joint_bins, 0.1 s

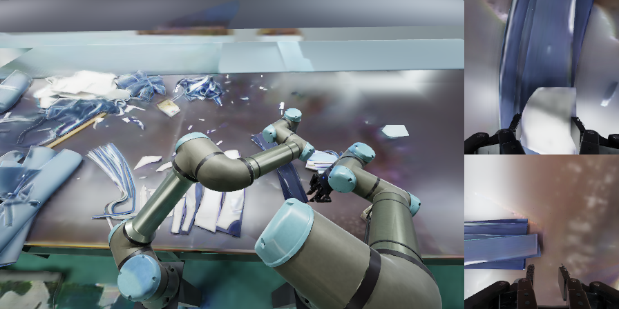R joints 49 -108 134 -106 -79 -136, 322 -339 132, -2 26 -97, -100 -8 0, 31. L joints 38 -37 53 -107 -90 -70, 610 -263 57, 1 0 -100, -32 95 -1, 59. Camera -93 1 915, 65 2 -76, 1 -100 -2

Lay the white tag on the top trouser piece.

128 128 128 128 128 128 89 128 129 129 127 128 128 164
